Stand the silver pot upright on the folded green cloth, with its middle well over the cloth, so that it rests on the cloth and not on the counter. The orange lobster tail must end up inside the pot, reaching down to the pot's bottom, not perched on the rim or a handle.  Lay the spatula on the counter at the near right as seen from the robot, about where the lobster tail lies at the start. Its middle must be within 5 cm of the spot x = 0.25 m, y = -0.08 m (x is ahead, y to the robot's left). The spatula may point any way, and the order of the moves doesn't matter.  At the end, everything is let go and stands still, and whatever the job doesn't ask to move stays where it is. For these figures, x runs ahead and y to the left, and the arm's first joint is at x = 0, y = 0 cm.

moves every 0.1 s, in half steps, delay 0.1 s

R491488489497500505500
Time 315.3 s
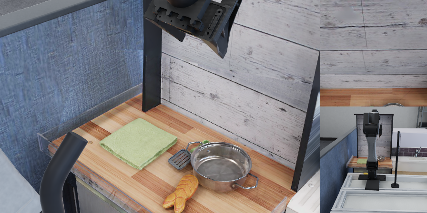C534 R518575397550570551571501429074

R485476479495498509500
R474486465488496520500
R470506457483496527500
R465528454480496532500
R465536457477494535500
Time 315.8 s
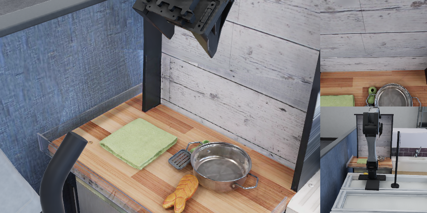C534 R512572390542578545570503429074

R465538457477494535500
R473532463480494529500
R479526471485494523500
R484526480487494519500
R486528483488494517500
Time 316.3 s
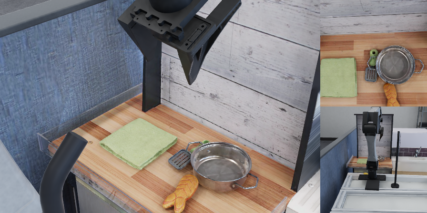C534 R505576381526590535570507429074

R487528484488496517500
R489528486490496516500
R489528486490498516500
R489530486489498514500
R487532484489498514500
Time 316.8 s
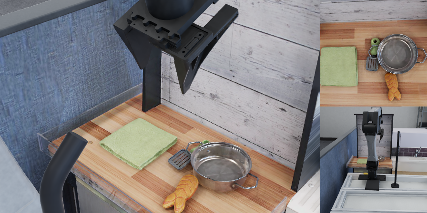C534 R503578378520593531571508430074

R487534484488498517500
R487534484489498514500
R490532488490498513500
R491530489490498513500
R492528491492498512500
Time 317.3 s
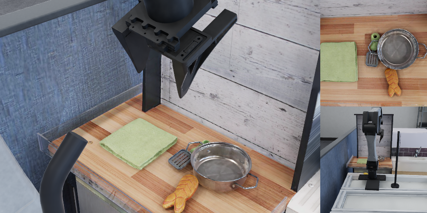C534 R502579377518594530571508430074

R492528491492498512500
R492528491492500512500
R494524492493500511500
R496514495495500507500
R497506497
hold
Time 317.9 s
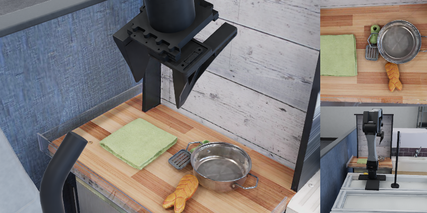C534 R501582376513595527571509430074

hold
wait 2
R502522490499494496480
R504544479500488490480
R509562472500482487493
R512560470500480484507
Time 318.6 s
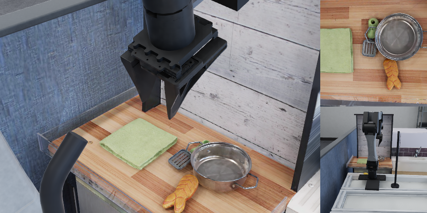C534 R501589374512596525573508432051

R514562473500476484500
R510536484500482487500
R511532486498482488500
R515528490501484486500
R514534486500486487500
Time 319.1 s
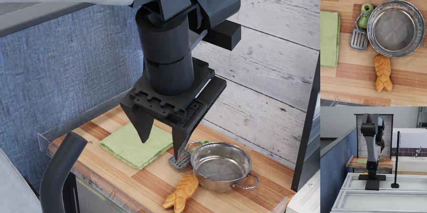C534 R503602369513596524580504440053

R510528487501486489500
R512512493503490487500
R512506496504492489500
R512504498502494490500
R510506500504494492500
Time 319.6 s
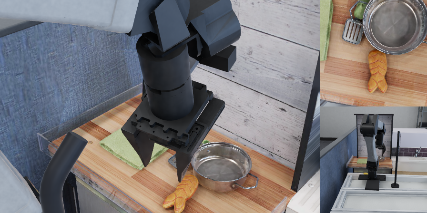C534 R503609366513596523584501445053

R510508500502494493500
R510508500502496493500
R510508500502496493500
R510508500502496493500
R510502502502496493500
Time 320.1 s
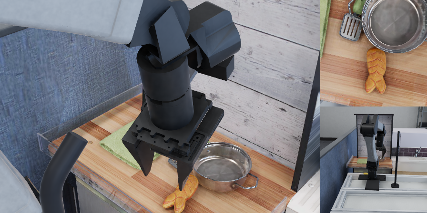C534 R503612365513597522585500448053

R510498502502498493500
R509496505502498493500
R509494505503500495500
R509494505503500495500
R509494505503500495500
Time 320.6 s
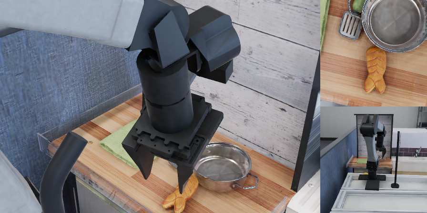C534 R504613364514597522586500449053

R508494504
R504496502
R504496502
R503496500
R501496502
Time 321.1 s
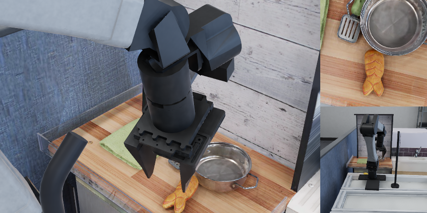C534 R504613365515596523586499449053

R501496502
hold
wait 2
R508506529511498491500
R516514554525496483500
R513534564530498486500
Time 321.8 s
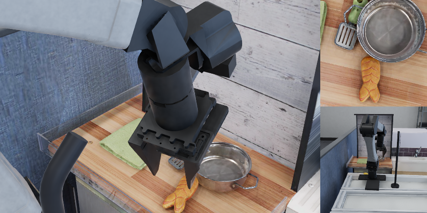C534 R508612367521594528586496449053

R501548558527498496500
R495550545520500502500
R488554530513502507500
R485558520508502509500
R482560512503502510500
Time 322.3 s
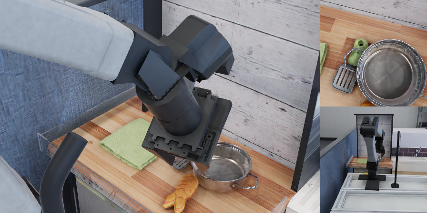C534 R513618378532583545586494449053

R482552510502502512500
R482544507500500510500
R486538501500502510500
R486536496498504510500
R489536493496504511500
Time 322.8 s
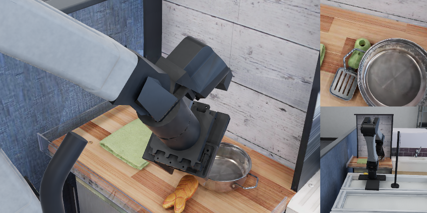C534 R513624380532581548586496449053

R491536492496504511500
R491536492496504508500
R490530490496504508500
R490524490496504508500
R491520492496504508500
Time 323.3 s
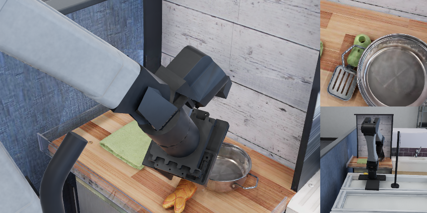C534 R513627380532581548586497449053

R491520492496504508500
R491520492496504508500
R491520492496504508500
R492516494496504508500
R495510497498504504500
R499504498
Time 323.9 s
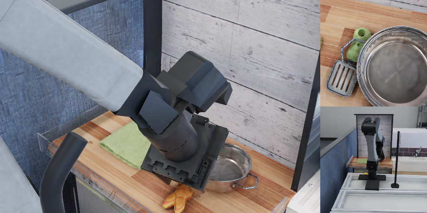C534 R512629379530583547585499448053

hold
hold
hold
R502500499500500500460
R502500499500500500460
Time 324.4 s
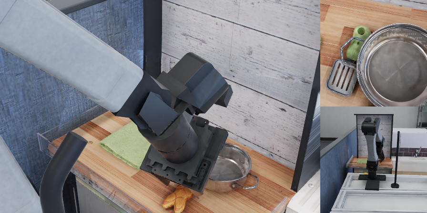C534 R512630379530583547585500447046

R502500499500500500462
R502500499499500498482
R502498499500500500483
R502500499500500500483
R501498502
R501498502
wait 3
R517470512504496492490
R530442522509494485490
R530426522509490485490
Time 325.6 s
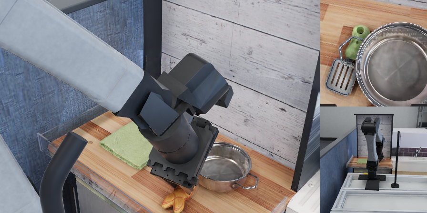C534 R512629379530583546585500447018

R525420518507486487490
R516418513507478489490
R511414514508470488490
R525432518507466489490
R539450525508464491490
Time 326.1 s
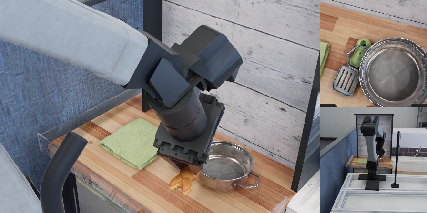C534 R514619379527584548589498454018

R561464530505462491490
R569474534504458492490
R556474531505464491490
R552468530508468488490
R548466528508472488490
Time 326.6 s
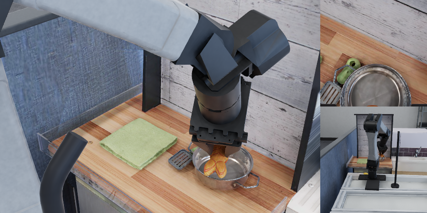C534 R526615383519583553596496471017

R537472524508478491490
R510492512505484496490
R488506502503490503490
R480514498499492506490
R475522495499494508490
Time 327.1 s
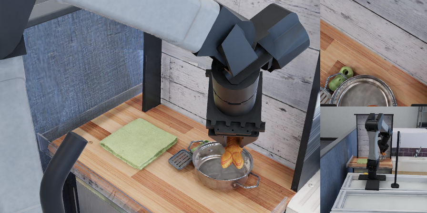C534 R530613385517581556598493480017

R474526493498496510490
R474524493498496510490
R477520493499496508490
R477522493499496508490
R474522493499496508490
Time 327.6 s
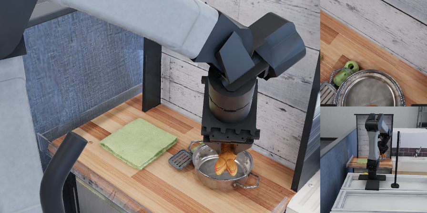C534 R528616384514582555598496480017

R478518495499496508490
R483512498501496507490
R487508500501496504490
R487508500
R487506500
R487506500
R490506500
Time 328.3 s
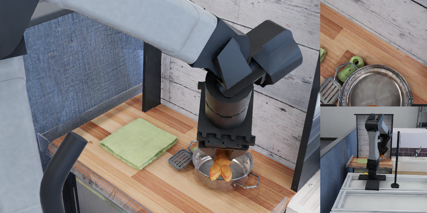C534 R526617383512583554598498481017

R493504501
R494502499
hold
hold
hold
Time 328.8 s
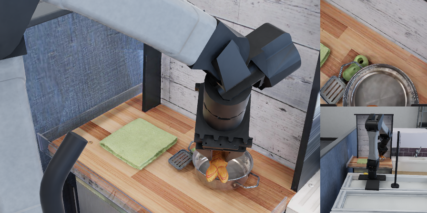C534 R525618383510583555598500482017

hold
R512484521503498495490
R521470542505496491490
R527470555505496491490
R533468566505498491490
R536480569505502493490
R536490569505504493490
R521512545502506496490
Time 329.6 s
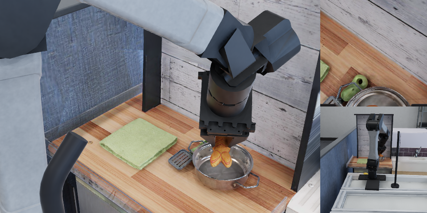C534 R527617392508582557599499486017

R510524522499506498490
R502532506496506501490
R493538498494504502490
R492538496494504502490
R494528499496504501490
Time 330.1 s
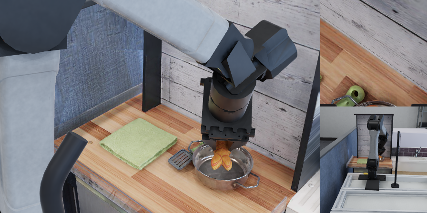C534 R528623395508582556599500486017

R503520500497506500490
R507516499497506500490
R510514497497506497490
R512516496497508497490
R513516494497508497490
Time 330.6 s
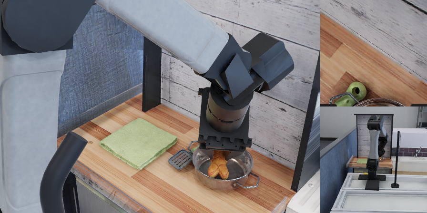C534 R527627394507583556599501485017

R512512496496506498490
R512506496499506498490
R513502497497506497490
R512500498497506497490
R512500498497506497490
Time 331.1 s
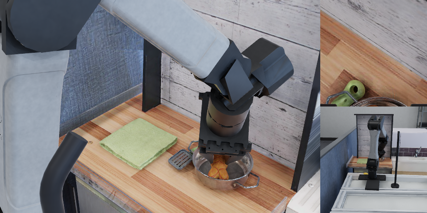C534 R527629394507583555599501485017

R512500498497506497490
R510500500
R507500499
R504500502
hold
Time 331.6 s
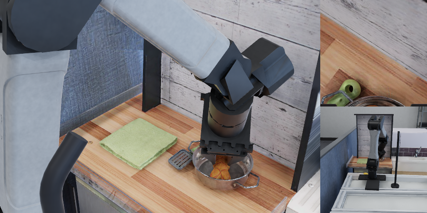C534 R528629394510584554598500482017

hold
hold
hold
R500496503
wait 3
R501498502502498499528
R501498502502500499528
R501498502502498499524
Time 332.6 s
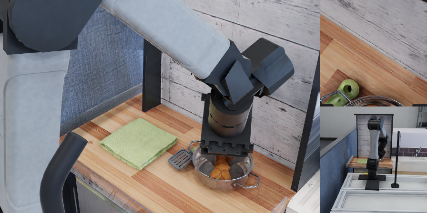C534 R528629394510584554598500482030

hold
hold
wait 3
R513468510505500493500
R529438520510500487500
R528420519510500487500
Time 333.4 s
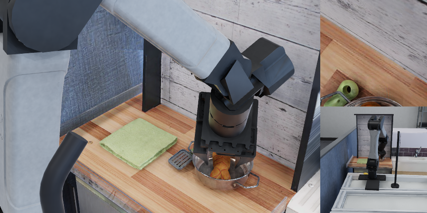C534 R529629394511583554598499482045

R520410515508500488500
R485428491504490489500
R464450475501480486500
R459470472500478487500
R455486467499476486500
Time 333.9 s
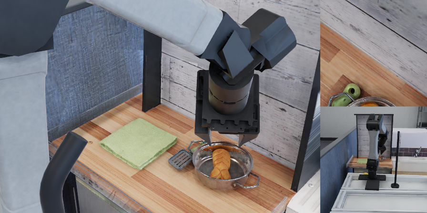C534 R528618393513582556599494486045

R457496466497474484500
R458494467499474483500
R469490474500480484500
R474494477500482487500
R478498479500486490500
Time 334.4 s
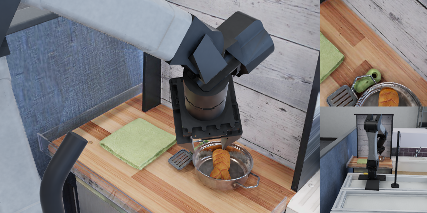C534 R522616389512581558599485501045

R478502479499488493500
R478502479498490494500
R478500479498490494500
R478500479498490494500
R482500481499492496500
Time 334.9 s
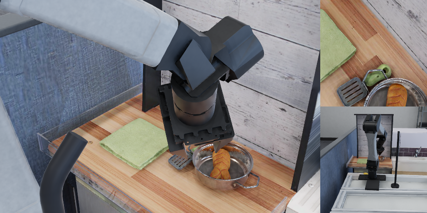C534 R518617386511581558598480509045

R486500486
R491500489
R491498489
R491498489
R491498489
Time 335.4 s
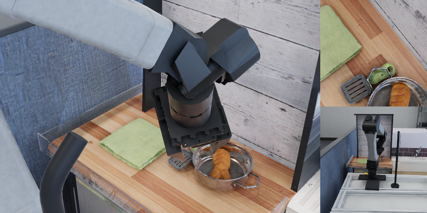C534 R517617385511581558597479512045

R495498494
R496500495
R497502497
hold
hold
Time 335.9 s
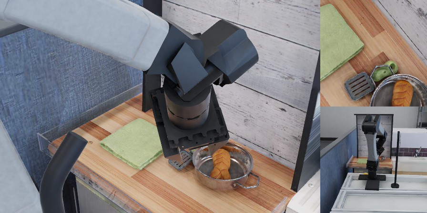C534 R517617384511581558597479512045

hold
R489506524500498500483
R480510542500494500483
R481512544
R491528528
R503542513497506503500
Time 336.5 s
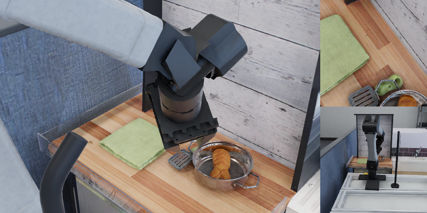C534 R514617390509579561596477515028

R502550506494506505500
R500548503492504506500
R501534504493504503500
R504528502494504502500
R507528499494504502500
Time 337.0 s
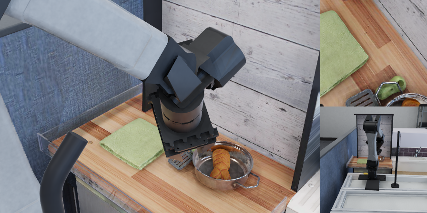C534 R515622391510579560596477514028

R509530495494506502500
R511532494494506502500
R511530494494506502500
R511528494494506502500
R511522494494506502500
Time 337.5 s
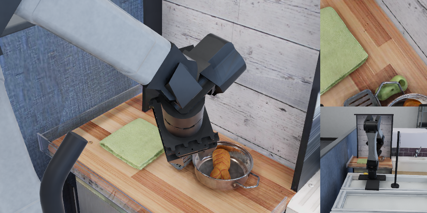C534 R516625391510579560596477514028

R509520495496506501500
R507516497496506501500
R506516495496506501500
R506516495494506502500
R506516495494506502500
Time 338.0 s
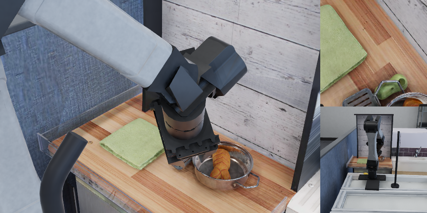C534 R516625391510579560596477514028

R506512498497504503500
R504506499
R503502500
R503500500
hold
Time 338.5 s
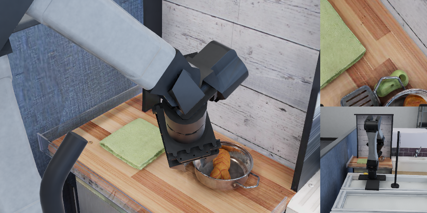C534 R516627390511581558597478512028

R501500502500500500472
R501498502500500500472
R501498502500500500487
R501498502500500500495
R501498502500500500495
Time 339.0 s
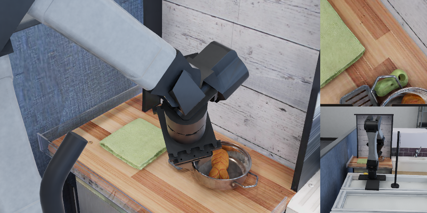C534 R517627390511581558597479512005

R501498502500500500495
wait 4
R514454511505504493495
R528410521510508487495
R520388528511518486495
R505376532513528484496
R471418531508534494496
